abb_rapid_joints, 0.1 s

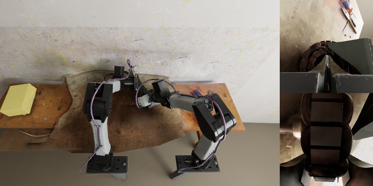R joints 30 100 54 -2 -7 -83, 392 -23 60, 52 43 -74, 70 27 66, 46. L joints -7 119 73 1 61 -11, 422 25 89, 24 -91 -35, -53 -42 74, 0. Camera -122 47 834, 57 1 -82, -1 -100 -2
T_ROB_R: MoveAbsJ [29.9,100.5,54.2,-1.7,-6.7,-83.3], vmax, fine, tool0;
T_ROB_R: g_MoveTo 46.3;
T_ROB_L: MoveAbsJ [-7.1,118.7,73.1,0.7,60.6,-11.1], vmax, fine, tool0;
T_ROB_L: g_MoveTo 0.0;

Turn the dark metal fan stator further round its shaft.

T_ROB_R: MoveAbsJ [35.1,100.3,55.0,-3.3,13.1,-72.0], vmax, fine, tool0;
T_ROB_R: g_MoveTo 30.9;
T_ROB_L: MoveAbsJ [-7.3,119.0,73.6,2.8,60.9,-10.4], vmax, fine, tool0;
